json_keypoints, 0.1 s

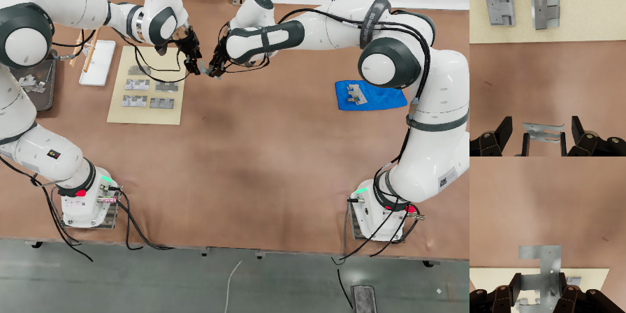R 455 105 137, -1 48 -88, -100 -2 0, 51. L 453 156 158, 1 -24 -97, 100 0 1, 76. Camera -285 1 1067, 37 0 -93, 4 -100 2
{"right": {"points": [456.0, 48.3, 242.3, 490.2, 106.1, 136.6, 418.9, 104.9, 137.0]}, "left": {"points": [452.0, 184.6, 274.4, 501.1, 155.7, 158.4, 405.0, 155.6, 157.5]}}

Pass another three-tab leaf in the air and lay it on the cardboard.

{"right": {"points": [456.0, 48.2, 242.2, 480.5, 106.0, 136.7, 428.3, 105.1, 137.0]}, "left": {"points": [453.9, 173.6, 272.8, 502.1, 144.4, 156.6, 406.4, 142.7, 156.7]}}
